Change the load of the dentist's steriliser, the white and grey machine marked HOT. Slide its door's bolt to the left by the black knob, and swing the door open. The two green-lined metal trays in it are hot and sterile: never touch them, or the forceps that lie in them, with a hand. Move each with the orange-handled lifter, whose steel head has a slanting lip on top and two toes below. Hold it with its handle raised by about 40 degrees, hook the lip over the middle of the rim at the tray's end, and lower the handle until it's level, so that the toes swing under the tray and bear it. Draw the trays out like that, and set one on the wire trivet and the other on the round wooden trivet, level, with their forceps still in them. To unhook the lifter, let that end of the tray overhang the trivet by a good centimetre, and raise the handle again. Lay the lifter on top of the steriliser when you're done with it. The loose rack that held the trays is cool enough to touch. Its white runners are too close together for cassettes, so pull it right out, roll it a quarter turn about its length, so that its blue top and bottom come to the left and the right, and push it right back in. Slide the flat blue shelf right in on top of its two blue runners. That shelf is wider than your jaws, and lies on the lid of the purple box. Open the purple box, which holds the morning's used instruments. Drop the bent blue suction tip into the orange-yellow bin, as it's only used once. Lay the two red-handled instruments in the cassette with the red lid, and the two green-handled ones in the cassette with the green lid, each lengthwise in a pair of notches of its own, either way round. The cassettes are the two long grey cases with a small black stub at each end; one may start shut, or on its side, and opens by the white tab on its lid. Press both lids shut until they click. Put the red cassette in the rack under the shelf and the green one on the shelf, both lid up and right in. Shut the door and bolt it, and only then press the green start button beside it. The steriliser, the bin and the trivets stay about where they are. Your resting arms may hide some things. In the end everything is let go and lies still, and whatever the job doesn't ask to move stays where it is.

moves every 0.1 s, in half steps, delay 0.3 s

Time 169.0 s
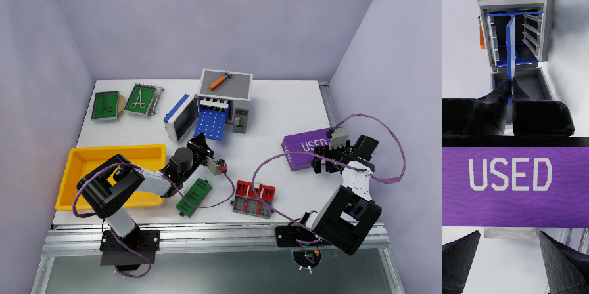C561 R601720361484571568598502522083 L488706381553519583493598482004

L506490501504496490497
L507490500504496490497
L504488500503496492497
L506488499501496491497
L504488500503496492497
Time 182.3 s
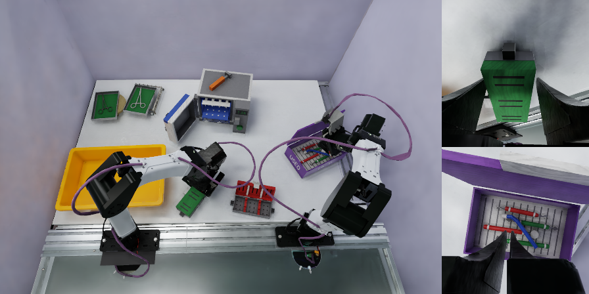C561 R593704373459562568584496554004 L484734337512598515582499443067

R460436572525508509500 L498506499498500503460
R468440567523504505500 L498506499
R472446565521502504500 L497506498
R480442556522500502500 L493492496498500503490
R484436549523500500500 L488478493496500507490
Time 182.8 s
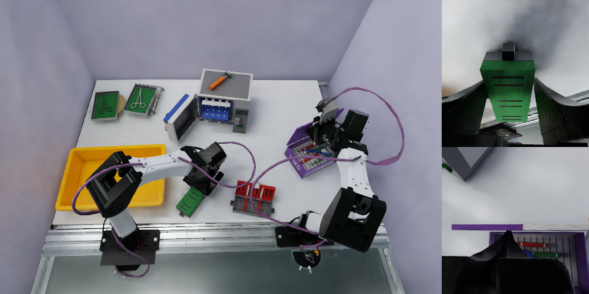C561 R581698384460547579590503544000 L484734337511598515582499443063

R493430542524500499500 L487462499495494508490
R496428537524500499500 L488446504495488508490
R501436517520498498500 L504444543499466502490
R503444499515496495500 L516450576505448496490
R508460465507496493500 L515466608506428499490
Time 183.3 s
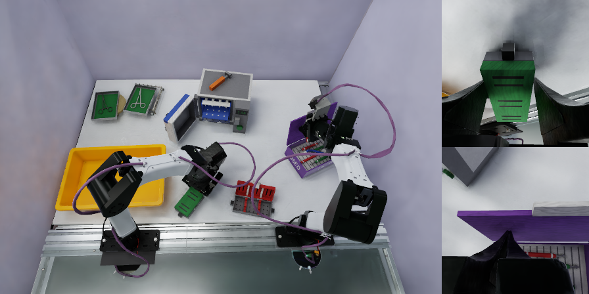C561 R578700387460549578590505544000 L483733336508599512583500444063

R511470436500494488500 L511478622504414500490
R520482418504498479514 L509486618504420500490
R522504408505500473514 L509488607506430499490
R515530415507502469539 L512492580507454497490
R518536433512504465527 L517496560509470496490
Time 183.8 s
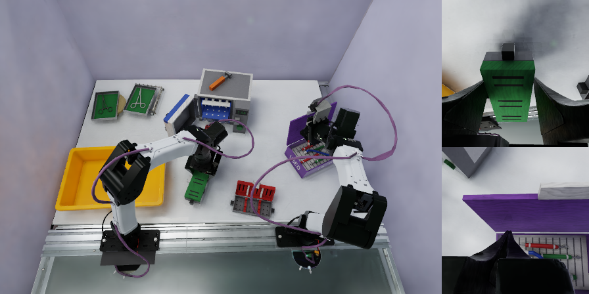C561 R579700379462553575590503543001 L486729355503599515598500481063

R511534455511502471529 L515504537509484496490
R505530470508500479511 L512508526509492496490
R501516491506498490508 L509504520509496496490
R498508503505498496500 L503504514507498500490
R498496515507496497500 L499500509
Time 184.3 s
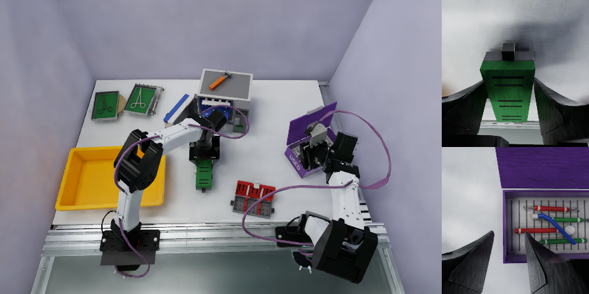C561 R580712363470561573590493542046 L487733365500599515600500500063

R498492518507496500500 L497500505
R500484519510496499500 L497500505
R501478522514498497500 L497500505
R502472523517498496500 L497500505
R502470523517498496500 L497500505
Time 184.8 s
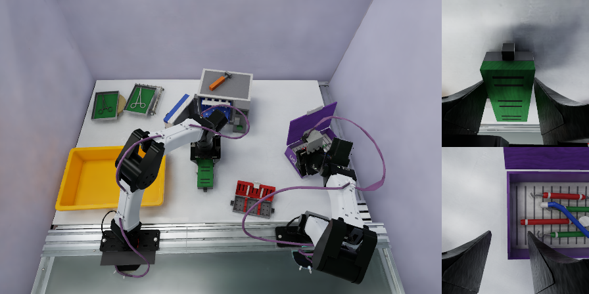C561 R580718359471567569590496543050 L488733366501599516600499501063

R501468524517498496500 L497500505
R501468524517498496500 L496500502
R502470523515498498500
R502472520514498497500
R500476514510498499500
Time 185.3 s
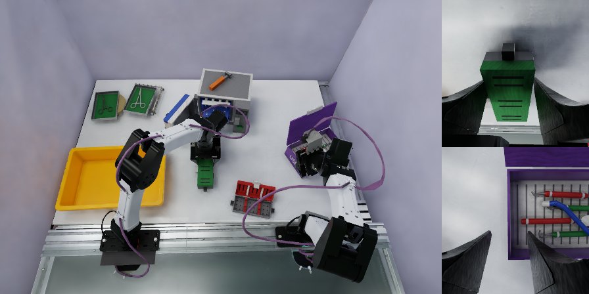C561 R580719359471567568590496543050 L488734366500598517600499501063

R501482510507498500500
R499488506
R499490506
R498490503
R498492503
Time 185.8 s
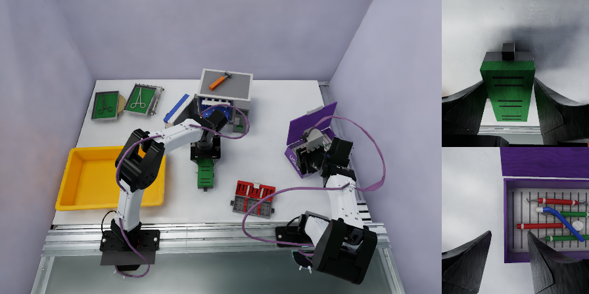C561 R580717362472564572590492543050 L488734366500598518600499502063

hold
hold
R499504497
R499504497
R499504497
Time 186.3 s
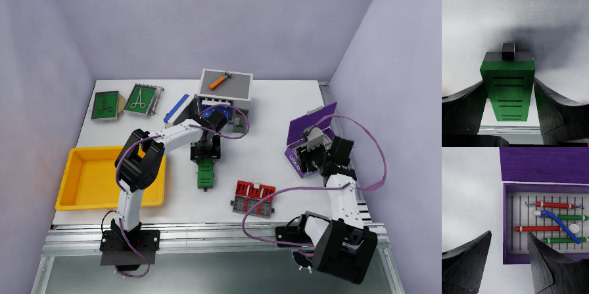C561 R580715363471562573590491544050 L488734366500598518600499502063

R499504497
R499504497
R499504497
R499504497
R501504498
R500510496494502501500 L497498501500500500521
R500516493492502502500 L497498501500500500521
R500528488486502503493 L497498501500500500520
R501538487482504503493 L509492501
R501544484477502502491 L515490502498500492500
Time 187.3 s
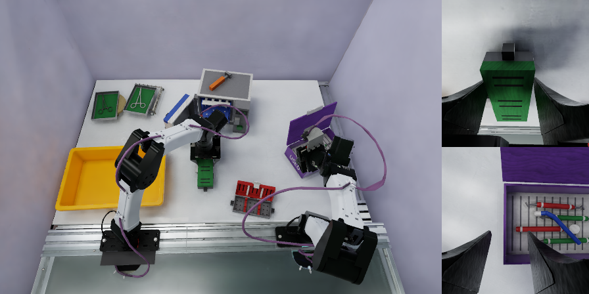C561 R580715363470562573589491544050 L487734366498598518600502502081

R499544483477502502500 L516490501498500492500
R501538484480502502500 L512476496497500493500
R500530488486502500500 L507462488494500494500
R501522491489502498500 L500434477493500496500
R503516492492502497500 L492412467494498499500
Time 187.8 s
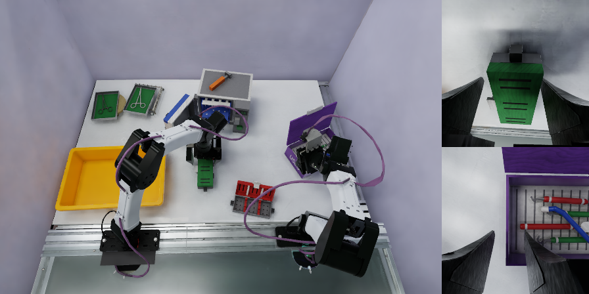C561 R579720361469567567590498544040 L486735366496598518600503502082

R504514493492504497460 L474390465498492496500
R504514493492504497460 L461378464500486496500
R504514493492504497475 L427380462500476496500
R504514493494502499500 L399388461499468497500
R504514493494502499500 L369406468499462497500
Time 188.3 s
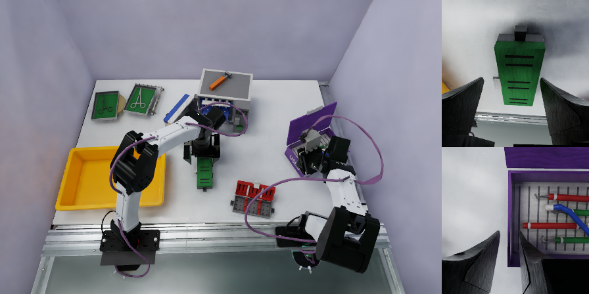C561 R579721361468569565590499545014 L484725363496599516600504504082

R504514493494502499500 L350426468496460500500
R504512493494502499497 L342454482496458500500
R504512493495502497497 L340472500496458500500
R504510500495510497497 L341492517497456498500
R505506508497516498498 L346504529498458499500
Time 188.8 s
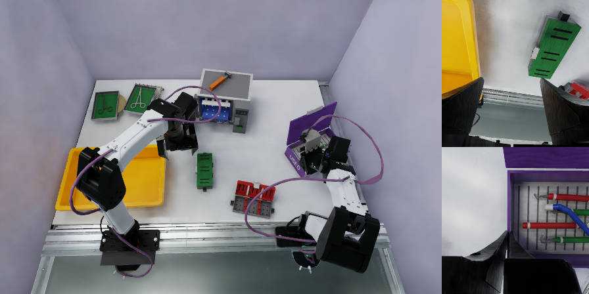C561 R579721361468569565590499544004 L462704359495598519597500526082

R501506517497524498497 L349516536499458497500
R500504526498532499498 L350520541501456498500
R497504531500536500497 L354524541499454497500
R495502535502538501498 L356526543498450496500
R493502531502536501498 L376510536499454497500
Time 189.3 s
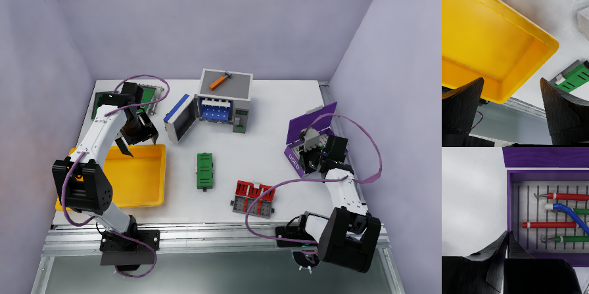C561 R578722362471570566591499541004 L429701364488598516580501560082

R491504530501534503497 L393496525502456497500
R500500500500500500497 L500500500500500500500
R500500500 L500500500500500500500
R506498494502494501497 L515506498498506499500
R501500494 L498498503
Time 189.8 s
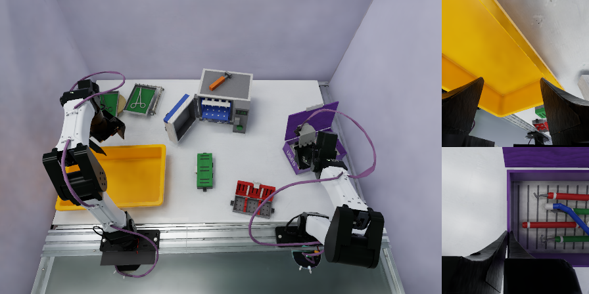C561 R575722366480571568596498529004 L400704368483598509554502584082

R503502495 L492498502
R503502495 L496498502
R503502495 L498498503
R503502495 L498498503
R503502495 L498498503
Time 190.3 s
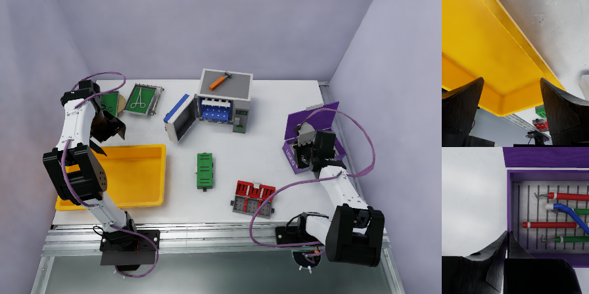C561 R575722366479571568595499530004 L403705368484598508557503582082

R503502495 L498498503
R500502496 L500498504
R500502496 L500498504
L501498506
L500498504
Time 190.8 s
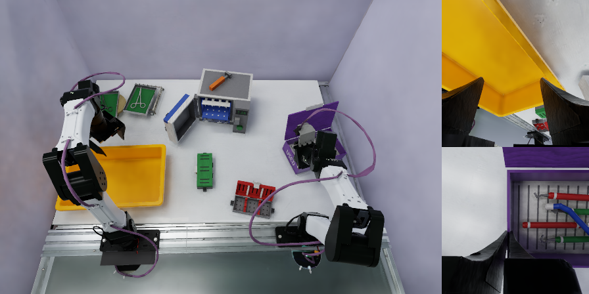C561 R575722366478571567595500532004 L403705368484598507557503582082

R499502497499500497523 L501498503
R499502497499500497523 L501498503
R499500497500502500520
R499490506
R497486512504504505500
R495488511504502505500
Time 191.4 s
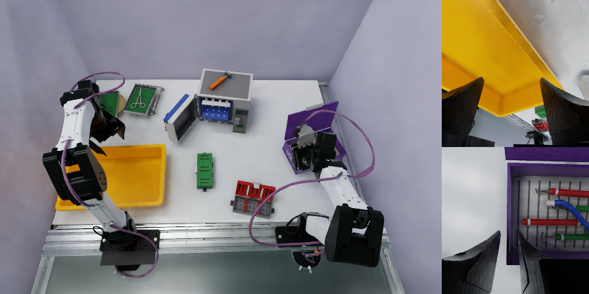C561 R576723364479573565594498533025 L403705368484598508557503582082

R495490511504502505500
R497476512510502504500
R498460515515502502500
R499442516523496498500
R499428516526492495500
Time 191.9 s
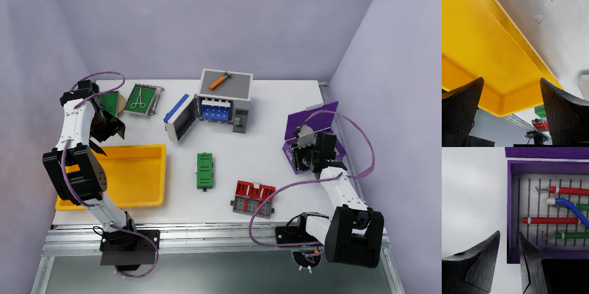C561 R576723364479573566594498533025 L403705368484598508557502582082

R508440514517476487500
R513454510506460478500
R531476510489436468500
R539496505477416462500
R550504510475398468500
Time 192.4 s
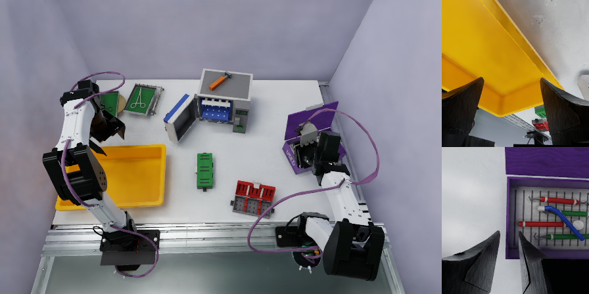C561 R577714366479565573593491535025 L403705368484598508557502582082

R553506509479386477500
R553498514491396492500
R548490521502412504500
R537490523506440509500
R532492524507462511500
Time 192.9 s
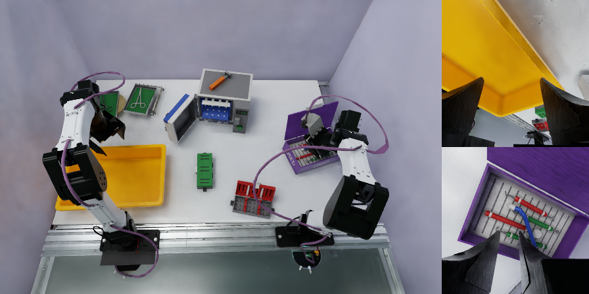C561 R593712373464580549563482576025 L403705368484598508557502582082

R509494512505476510500
R493494503503484511500
R483494494500490512500
R482494496500492512500
R483494497500494512500
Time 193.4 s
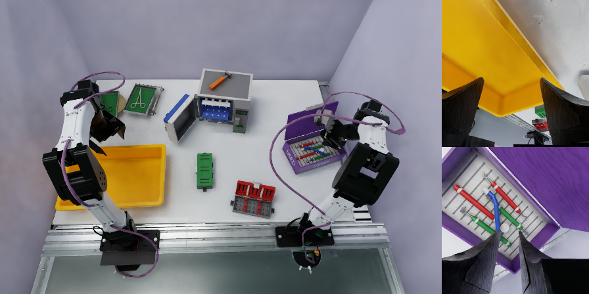C561 R602712379455579542544479587025 L403705368484598508557502582082

R485494498500494512500
R487496499501496510500
R492498497500498507500
R495500497
hold
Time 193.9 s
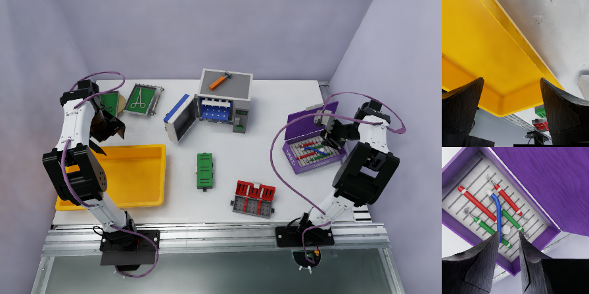C561 R601711378452578541542480588025 L403705368484598508557502582082

hold
hold
hold
R501510498497500501500
R501518498494500501500
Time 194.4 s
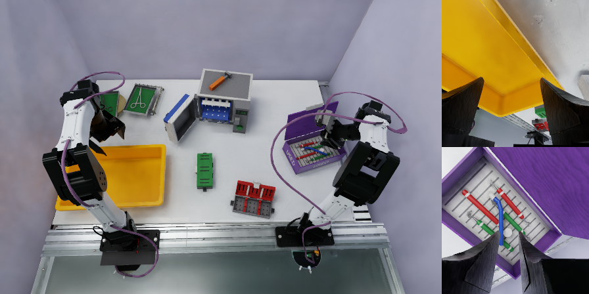C561 R600711378449576540542481589025 L403704368484598508557502582082

R501534498490500505500
R502546497487500506500
R500556496483500508496
R499558494483500508500
R499554494483500508500
R499548494484500507500
R499536494488500504500
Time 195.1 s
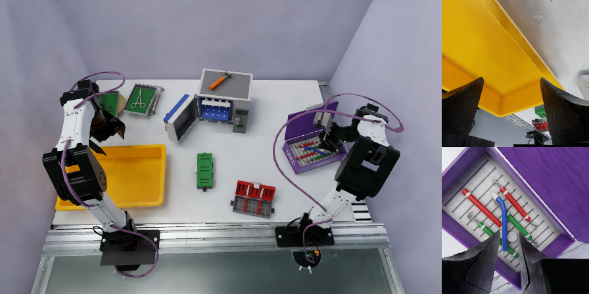C561 R600719378445577534543491590022 L403704368484598508557502582082

R500526496492500502500
R503512499
R503506502
R503504502
R503502502
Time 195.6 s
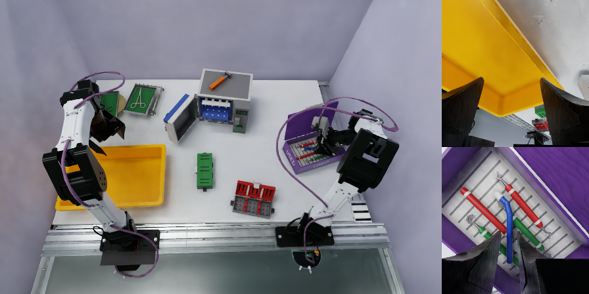C561 R599726376442576528543500590022 L403704368484598508557502582082

R503502502
R503502502
R503502502
R503502502
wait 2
R503500499499500497478
R501502498498500499478
R501502498498500499488
R501502498498500499494
R501502498498500499494
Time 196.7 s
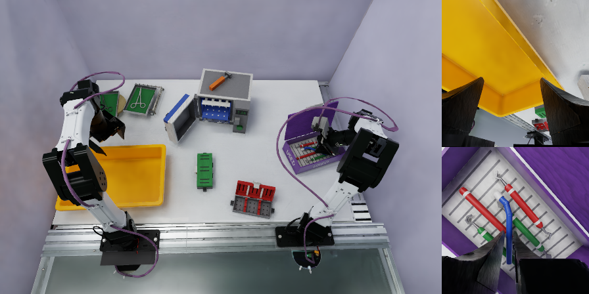C561 R599727377442576528543500590010 L403704368484598508557502582082

R501502498500500500494
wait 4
R500484500505500496494
R502466501510500492494
R502434504520500487494
R503402507530500481494
R493382500534500479494
R483382494533500481494
R454412476520500487494
R429440458508502491494
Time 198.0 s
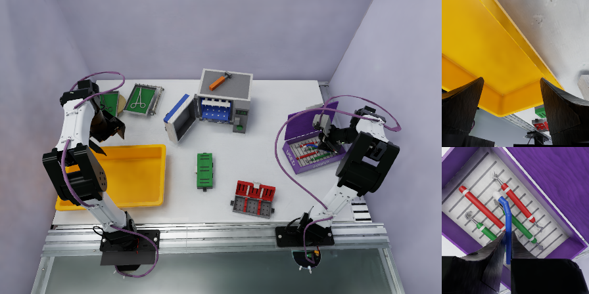C561 R601719378447578534543490590008 L403704368484598508557502582082

R391462444496504495494
R370468436492508495494
R356468437493510496494
R351470441496514495494
R350472449498518499494
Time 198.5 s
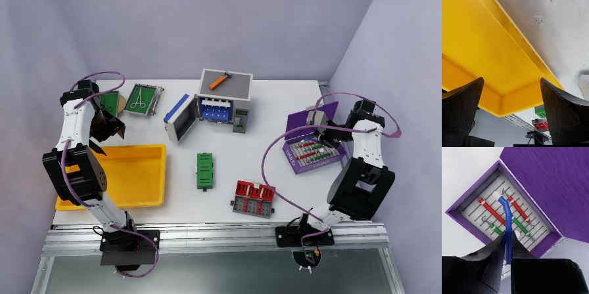C561 R590704373454579541539477589008 L403704368484598508557502582082

R348474460500522500494
R346472471504522505494
R343472480507522507494
R339470487511522512494
R333466493513520517494
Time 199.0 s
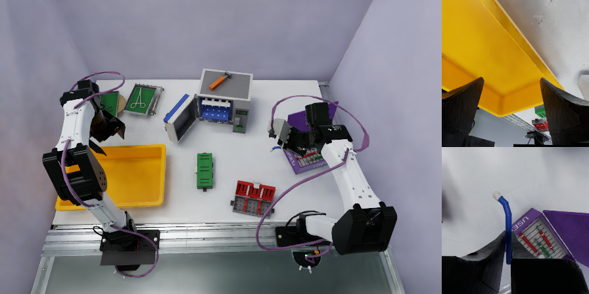C561 R556698361455581537533476591008 L403704368484598508557502582082

R323462501514518523494
R314454512515516528494
R306450514517514534494
R304448513515512540494
R301448510511510542494
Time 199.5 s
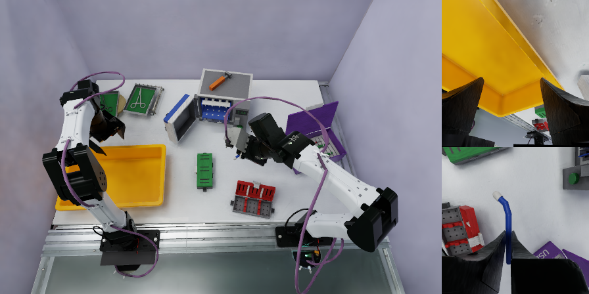C561 R523696352453581536530476592008 L403704368484598508557502582082

R299448509509508546494
R295450507505506548494
R296452503503504549494
R296454498499502551494
R296454496496502552494
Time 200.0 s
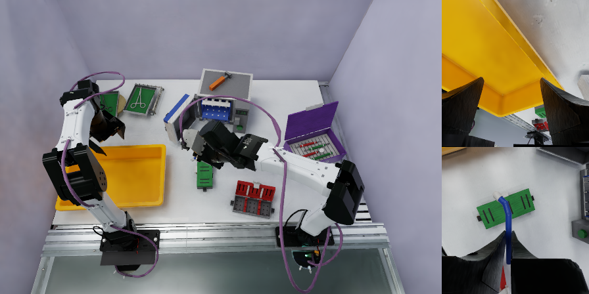C561 R486695350442573537532478592008 L403704368484598508557502582082

R302456490492500551494
R306458483490498550494
R326464481488496546494
R346470480488496542494
R380480485493496538494
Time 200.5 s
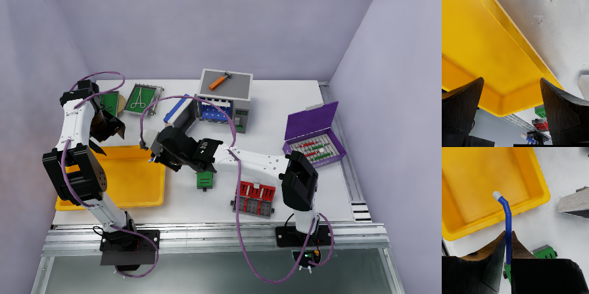C561 R450696349429562533534488593008 L403704368484598508557502582082

R404488492497496536494
R428504498502498532494
R440512503504498531494
R452524501505498526494
R467540496503498518494
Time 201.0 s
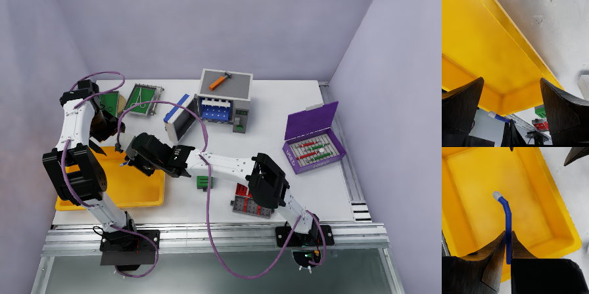C561 R428702347421554529533498594008 L403704368484598508557502582082

R476544492500498512494
R485542491497498508494
R486518489499498509494
R485496491500498512494
R482482491502498513494
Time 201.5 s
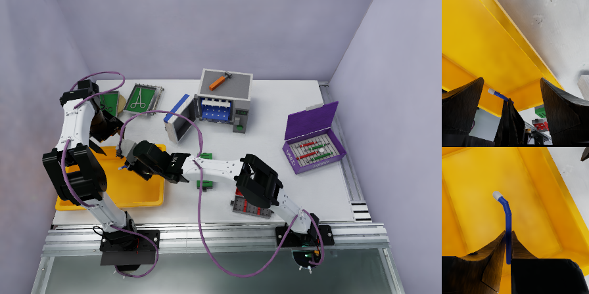C561 R424713348419551530534499594008 L403704368484598508557502582082

R482480491502498513494
R485482491502498513494
R485482491502498513494
R486484492500498512494
R490484494499498509494
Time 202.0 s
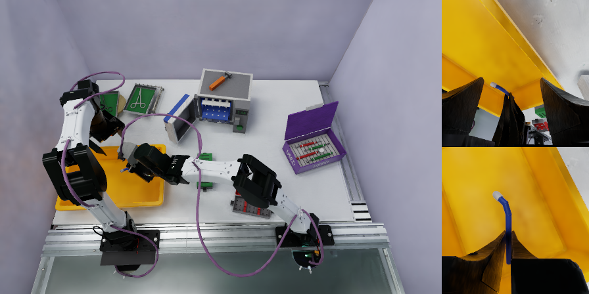C561 R424716348420552529534499594008 L403704368484598508557502582082

R492482497500500507494
R497488501
R500492500
R502496501
R503496499
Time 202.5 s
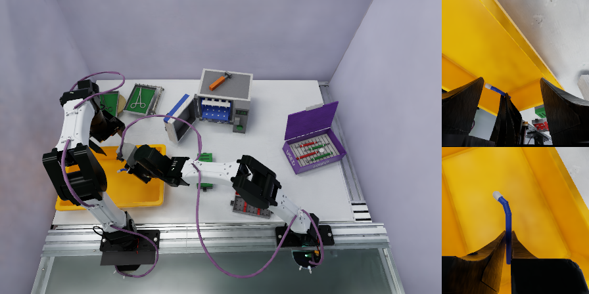C561 R422714347417548529533500594008 L403704368484598508557502582082

R503496499
R502496501
R502494501
R502492501
R502492501
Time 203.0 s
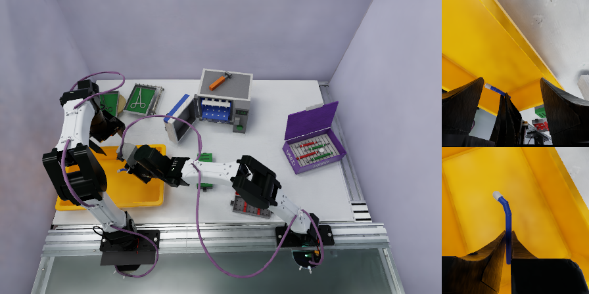C561 R422715347417548529533500594008 L403704368484598508557502582082

R502494501
R502494501
R502494501500500500524
R502494501500500500524
R502494501500500500520
R502494501
R502494501
R502494501
R500494500
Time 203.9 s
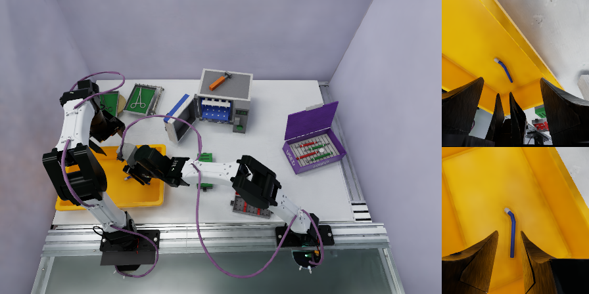C561 R422715347417548529533500594030 L403704368484598508557502582082

R507482500
R514470497499500497500
R528452494497504493500 L510498504506512499500
R540444492495506492500 L519498507509522496500
R557452491487524487500 L539494510518546494500
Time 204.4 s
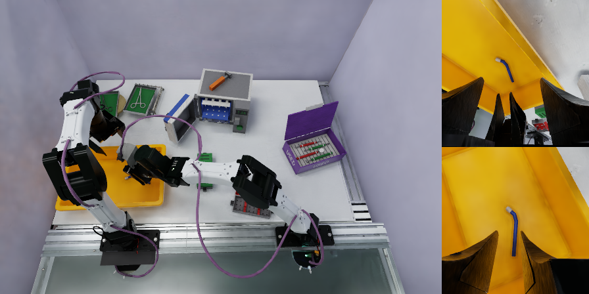C561 R423714346417548529533500594030 L403704368484598508557502582082

R574464491482540484500 L559494511524566491500
R606502488474566474500 L585494510532590489491
R634536482467586466500 L603490512538606488491
R663560483472608466506 L614488510542616486488
R683566489481622467506 L618488507543620487494
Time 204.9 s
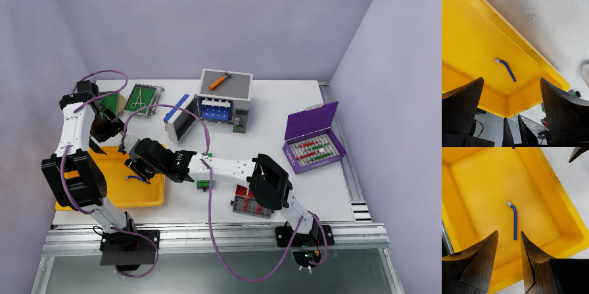C561 R431701344422552534542504591030 L406703368488598518570495571082

R692564497502628478507 L621492507544622485491
R691552508523630489500 L623494503546622486495
R675550510545618504500 L626498503546622486491
R658546511560604516500 L628500499549622486494
R633550505566576519500 L631506497550622484491
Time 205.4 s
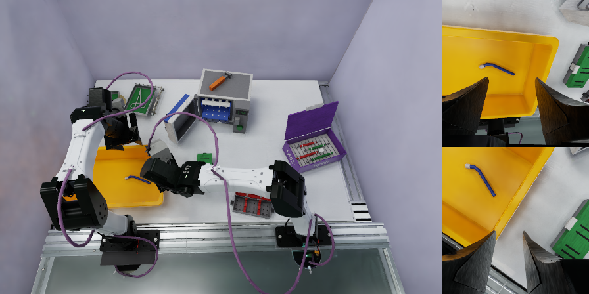C561 R457706338459568561585505552037 L425700366514591540597480512066

R609548502564556518500 L632510495552622485494
R583546499550532507500 L634518493553620483494
R565542498536518499500 L637524491553620483500
R546532505526510492500 L635536487553618483500
R534524509519506488500 L634546484551614482500
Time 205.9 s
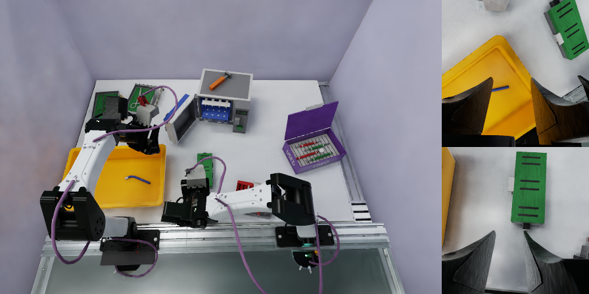C561 R483718333493545589600504506038 L447701364551578537575481437053

R522516514517506487500 L620560480538600484500
R519514514516504486500 L605564478530586486500
R520514513514504485500 L579556476517562487500
R519516512513502482500 L559550473506544490500
R520516510511502483500 L540534478501528491500
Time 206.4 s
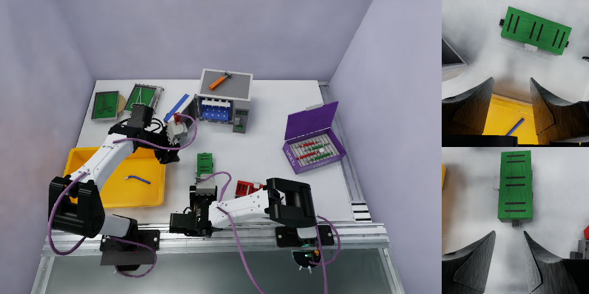C561 R487720332495540591600507503038 L466708361570569518527497404052

R516514508508502486500 L530524481498518492500
R511506505505500492500 L523518481496514491500
R505500503 L522516480495512490500
L522516480494512491500
L523516479492510490500
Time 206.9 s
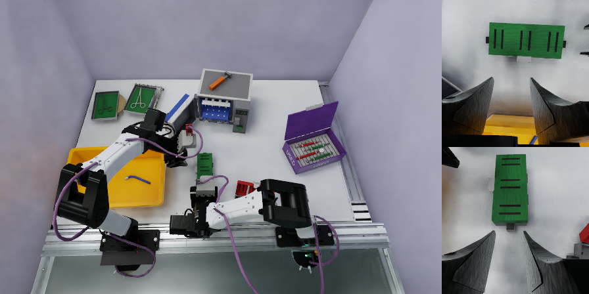C561 R488722334498536593600502502038 L472713360573568509508504400052

L518514483493508493500
L513508487494506494500
L508502495
hold
hold
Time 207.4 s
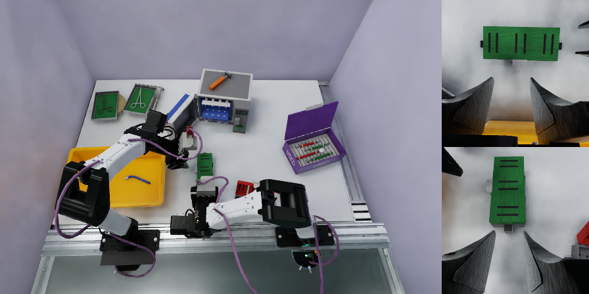C561 R489722334498535594600501501038 L474715358576565504505501400052

hold
hold
hold
R492508502 L502504504504498500500
R488516504499500506500 L508510510507498500500
